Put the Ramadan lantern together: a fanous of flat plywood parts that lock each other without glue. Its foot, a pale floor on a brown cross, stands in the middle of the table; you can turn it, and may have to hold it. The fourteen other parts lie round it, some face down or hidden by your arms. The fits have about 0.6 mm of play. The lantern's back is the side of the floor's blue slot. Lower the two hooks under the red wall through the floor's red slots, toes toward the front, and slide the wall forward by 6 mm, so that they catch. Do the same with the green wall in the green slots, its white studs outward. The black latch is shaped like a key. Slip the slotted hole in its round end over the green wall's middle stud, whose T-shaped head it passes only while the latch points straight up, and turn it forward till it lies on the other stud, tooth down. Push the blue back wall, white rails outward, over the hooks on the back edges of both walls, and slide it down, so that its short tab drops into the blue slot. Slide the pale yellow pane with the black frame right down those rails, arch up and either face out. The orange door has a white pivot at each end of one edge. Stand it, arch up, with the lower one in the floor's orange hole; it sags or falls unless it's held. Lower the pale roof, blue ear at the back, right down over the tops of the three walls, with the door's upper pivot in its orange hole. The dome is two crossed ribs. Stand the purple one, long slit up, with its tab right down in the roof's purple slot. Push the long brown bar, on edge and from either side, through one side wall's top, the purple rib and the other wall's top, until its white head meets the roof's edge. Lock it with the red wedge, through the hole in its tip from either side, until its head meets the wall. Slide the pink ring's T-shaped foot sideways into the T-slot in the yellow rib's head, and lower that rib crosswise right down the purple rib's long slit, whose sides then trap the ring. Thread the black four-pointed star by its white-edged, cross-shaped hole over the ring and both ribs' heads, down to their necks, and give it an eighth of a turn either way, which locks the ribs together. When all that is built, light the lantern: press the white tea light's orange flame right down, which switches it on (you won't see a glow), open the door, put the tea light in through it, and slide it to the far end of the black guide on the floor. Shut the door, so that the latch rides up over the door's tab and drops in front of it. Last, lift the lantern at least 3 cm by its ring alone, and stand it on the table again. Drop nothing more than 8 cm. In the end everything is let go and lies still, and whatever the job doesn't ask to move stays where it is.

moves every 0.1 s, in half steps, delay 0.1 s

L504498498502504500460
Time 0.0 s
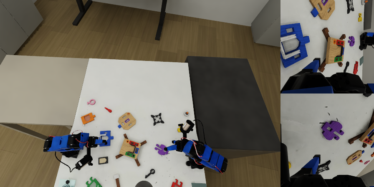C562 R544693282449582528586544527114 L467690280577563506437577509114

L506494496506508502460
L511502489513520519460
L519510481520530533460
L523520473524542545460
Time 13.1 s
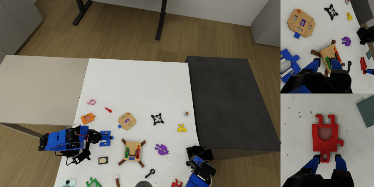C562 R546704221501600503411499546032 L471674284572568513434561544023

R496512504
R496514504
R496514502
R498508502
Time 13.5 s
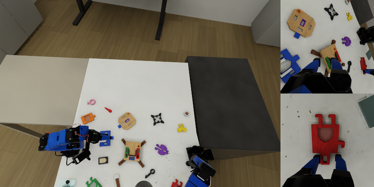C562 R546706221501600503411499546032 L471674284572568513434562544023

R498502502
R496502502
R496502502
R496502502
hold
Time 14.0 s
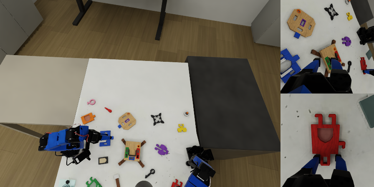C562 R545706221501600503411499546032 L471674284572568513434561544023

hold
hold
R500502502
R500506500
R500508500
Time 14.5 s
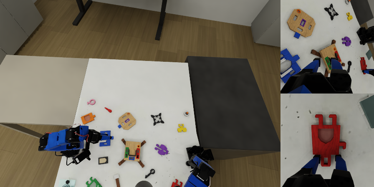C562 R545707221501600503411499546032 L471674284572568513434562544023

R500506500
R500508500500502500500
R500500500500500500500
R500500500
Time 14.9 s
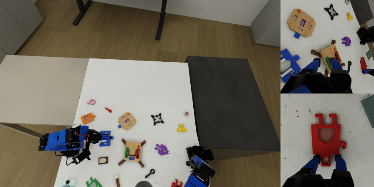C562 R545707221501600502411499546032 L471674284572568513434562544023

hold
hold
R506500496498502500489
R513498489498502502489
R512500493498502500471
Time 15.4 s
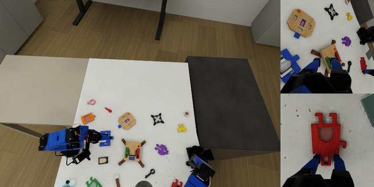C562 R545707220500600502412499547026 L471674284572568513434562544023

R506500498500500500477
R504500500500500500482
R504500500500500500482
R504500500500500500482
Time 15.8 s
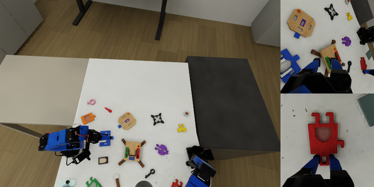C562 R546707220500600501412499547019 L471674284572568513434562544023

hold
hold
hold
hold
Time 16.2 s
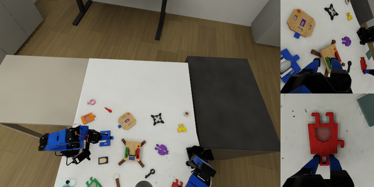C562 R546707220500600501412499548019 L471674284572568513434562544023

R500494498 L500498500
R498490498 L500496500
R490472501496506502490
R482452507492512504490 L502496500
R455448512473526521490 L502496500
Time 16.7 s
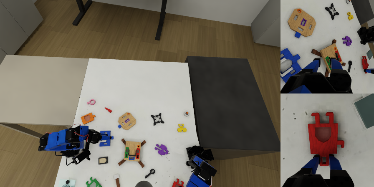C562 R546704221500600501413499548019 L471674284572569513434561544023

R433456524460538532490 L502496500
R430466536462542536490 L502496502
R432470540464540538490 L502496502
R452478531475530527490
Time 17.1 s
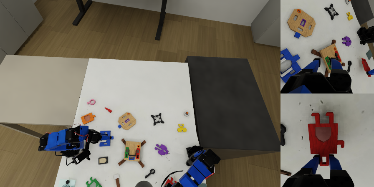C562 R533695225474594478428497569019 L471673284572568513434561544023

R471486522487518517490
R485492511492510508490
R492494506496504504490
R496496504
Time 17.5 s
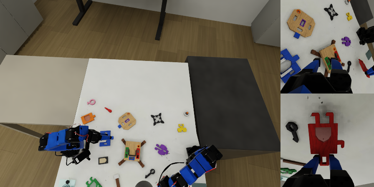C562 R529693229462589473437497577019 L471673284572568513434562544023

R494494502
R494496502
R494496502
R494494500
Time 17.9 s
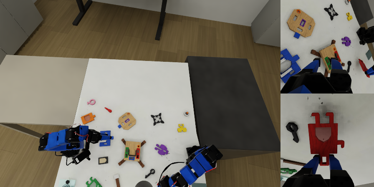C562 R529693229462588473437497578019 L471673284572568513434562544023

R496498500
R498498500
hold
hold
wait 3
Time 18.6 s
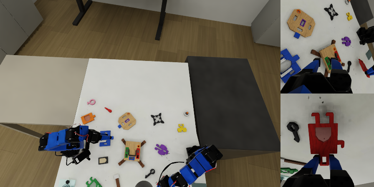C562 R528693229461588473438497578019 L471673284572568513434561544023

R496500506498504502490
R492498508496506504490
R471486528485520521490
R452476547474532537490
R441468565471542552490
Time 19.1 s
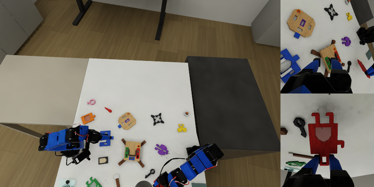C562 R523689233446579470447496584019 L471673284572568513434561544023

R440468577471546558490
R447470591475548559490
R455474596479548559490
R465476596485544557490
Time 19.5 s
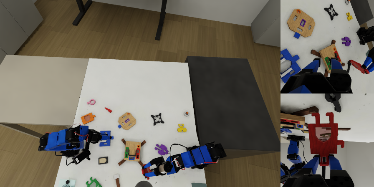C562 R508679253406530486485499599019 L471673284572568513434561544023

R475482593491540553490
R483496563494526536490
R490508535497514520490
R495506514499506510490
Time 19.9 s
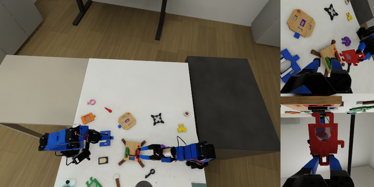C562 R504677267400503505505502600019 L471673284572568513434561544023

R500506504
R500504498
R500504500
R500504500
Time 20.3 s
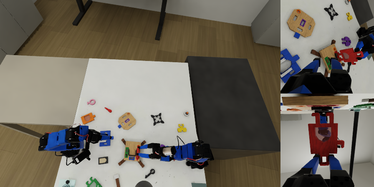C562 R503677268400500507507502600019 L471673284572568513434561544023

hold
hold
hold
hold
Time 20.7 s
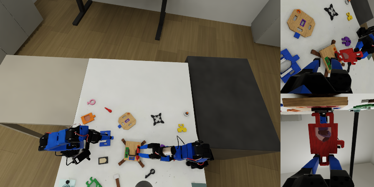C562 R503678268400501507507502600019 L471673284572568513434561544023

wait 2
R502506496
R506510494500498498490
R506512492
R506510492500496496490
R502510492500496498490
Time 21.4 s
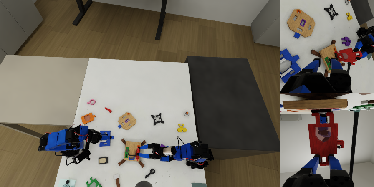C562 R504679268400501507507503600019 L471673284572568513434561544023

R498510494500498502490
R498512492
R500512494
R500512496
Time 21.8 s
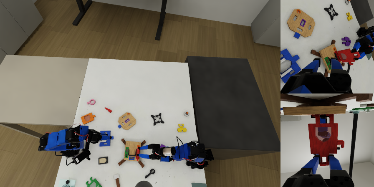C562 R504681268400499506506503600019 L471673284572568513434561544023

R500516494
R500516494
R500514494
R500512494
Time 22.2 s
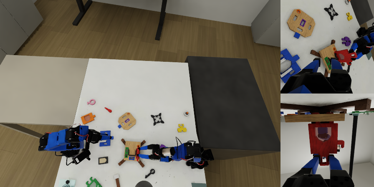C562 R504684268400500506506503600019 L471673284572568513434561544023

R500510494
R500508494
R500506494
R502508494
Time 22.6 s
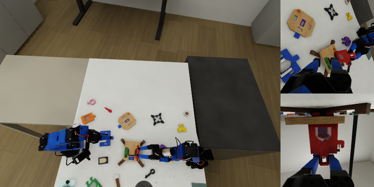C562 R503684268400498506506503600019 L471673284572568513434561544023

R502508494
R502506494
R502506494
R502506496
R500504496
R500502496
